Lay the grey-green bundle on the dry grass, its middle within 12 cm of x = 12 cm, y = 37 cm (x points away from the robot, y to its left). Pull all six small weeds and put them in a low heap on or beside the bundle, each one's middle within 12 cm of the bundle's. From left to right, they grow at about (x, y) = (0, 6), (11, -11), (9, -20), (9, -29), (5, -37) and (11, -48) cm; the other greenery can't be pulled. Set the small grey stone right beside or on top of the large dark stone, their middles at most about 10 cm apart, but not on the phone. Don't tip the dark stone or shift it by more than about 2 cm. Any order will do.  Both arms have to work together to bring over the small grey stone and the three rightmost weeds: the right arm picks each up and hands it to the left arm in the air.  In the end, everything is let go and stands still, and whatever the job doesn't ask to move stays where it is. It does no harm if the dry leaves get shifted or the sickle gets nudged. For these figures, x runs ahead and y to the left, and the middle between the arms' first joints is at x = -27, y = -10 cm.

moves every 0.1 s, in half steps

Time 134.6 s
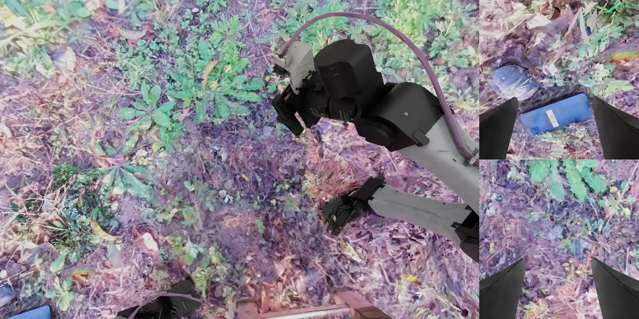C580 R524638307445572542561501579069 L355651210503594534600499495078

hold
hold
hold
hold
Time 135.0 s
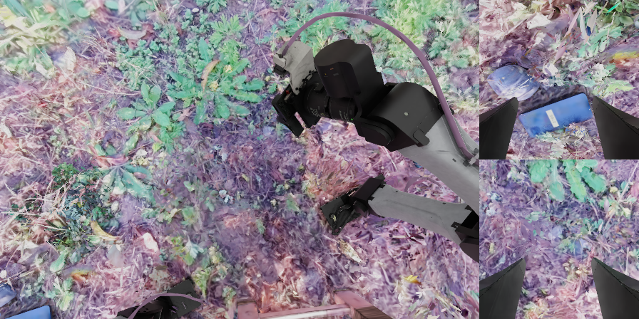C580 R524638307445572542561501579069 L355651210503594534600499495078

done
